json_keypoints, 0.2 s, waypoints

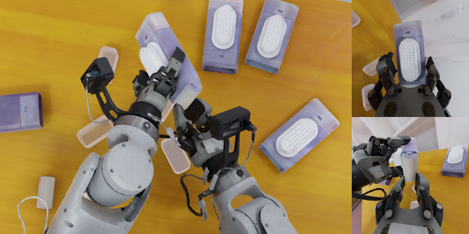R 441 41 145, 74 66 -8, 55 -68 -48, 26. L 501 87 170, 91 -9 -41, 34 -43 84, 82. Camera 215 5 996, 23 5 -97, 22 -98 0
{"right": {"points": [351.6, -38.8, 154.2, 428.3, 56.2, 155.8, 453.6, 25.2, 133.8]}, "left": {"points": [392.2, 97.6, 219.3, 518.3, 65.2, 213.0, 484.1, 109.6, 127.6]}}

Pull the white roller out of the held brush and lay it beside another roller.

{"right": {"points": [350.1, -42.8, 157.7, 432.3, 44.9, 150.0, 443.4, 31.3, 140.3]}, "left": {"points": [392.9, 99.9, 218.8, 512.8, 77.2, 196.5, 491.7, 104.6, 144.0]}}
